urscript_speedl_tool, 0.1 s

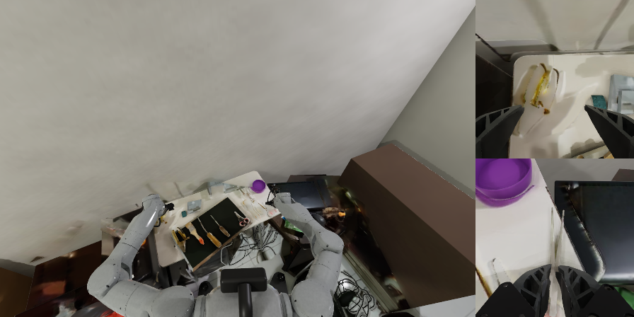R 242 1158 687, -3 87 50, 100 0 5, 11. L -442 1049 573, -16 90 40, 93 0 38, 73. Camera 1169, 0 72 69, 100 0 0

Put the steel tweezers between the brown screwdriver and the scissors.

speedl(in_tool([0.019, 0.008, -0.054, 0.00, 0.00, 0.00]), a=5) # right
rq_move(255) # right
speedl(in_tool([0.000, 0.000, 0.000, 0.00, 0.00, 0.00]), a=5) # left
rq_move(18) # left
